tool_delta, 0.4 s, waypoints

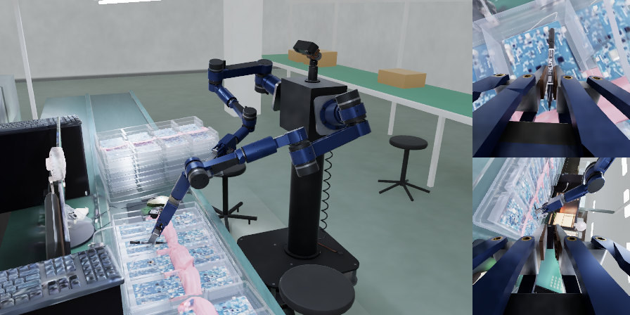R -111 611 1612, -51 23 -83, -3 -97 -25, 10. L -302 789 1303, -49 87 2, 5 0 100, 8. Camera 859, 0 34 94, 100 0 0

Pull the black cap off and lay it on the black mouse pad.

R500500500500500500490 L500500501500500500519
